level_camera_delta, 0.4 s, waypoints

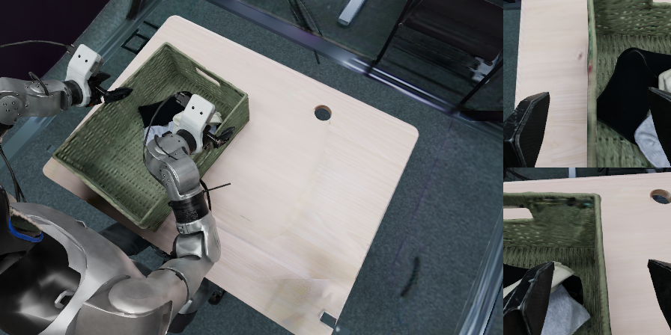R -75 623 324, 50 53 69, 81 0 -59, 65. L -311 623 421, 46 64 62, 81 -1 -59, 65. Camera 762, 0 94 33, 100 0 0

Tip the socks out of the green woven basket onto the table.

R502555497464498525499 L499554504474501519499
